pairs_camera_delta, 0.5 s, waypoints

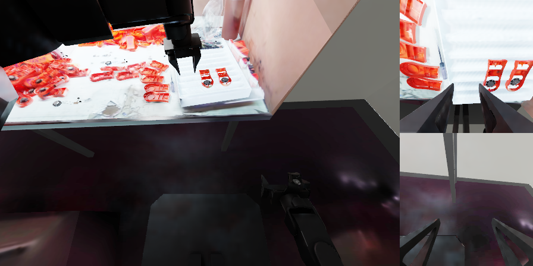R 289 168 501, 8 -45 89, 99 -8 -12, 99. L -44 -212 449, 6 49 87, 98 -18 3, 48. Base. Camera 353, -1 -50 -87

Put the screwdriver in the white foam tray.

R: rotation rx=+0.0 ry=+0.0 rz=-0.1 | L: position x=-47 y=+5 z=-8 rotation rx=+1.0 ry=+1.5 rz=-1.4 grip=-29 | base forward=+0 left=+0 turn_left=+0.1
